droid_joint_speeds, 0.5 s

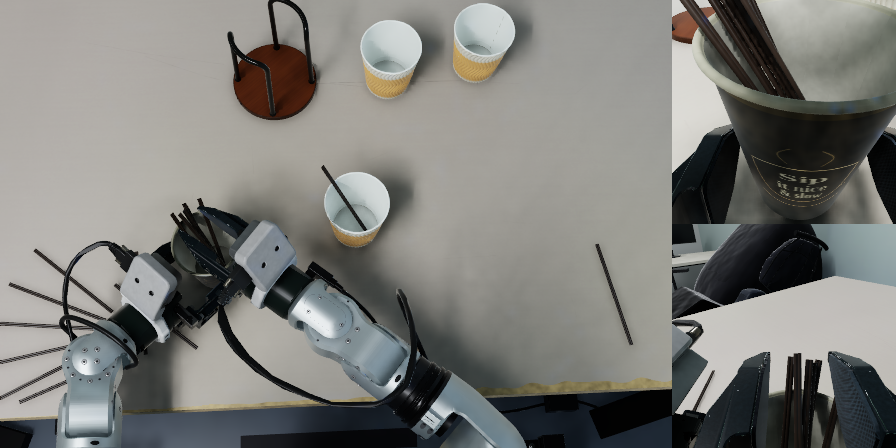R joints -43 -14 47 9 35 5 0, 338 126 130, 58 81 2, 81 -58 -4, 28. L joints -11 21 3 2 -10 10 -43, 328 124 41, 74 -63 -26, -65 -76 1, 61. Camera 65 -18 939, 32 0 -95, 1 -100 0

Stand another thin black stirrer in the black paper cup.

[-0.13, -0.13, -0.11, -0.05, 0.12, 0.17, 0.05, 0.61, 0.00, 0.00, 0.00, 0.00, 0.00, 0.00, 0.00, 0.29]
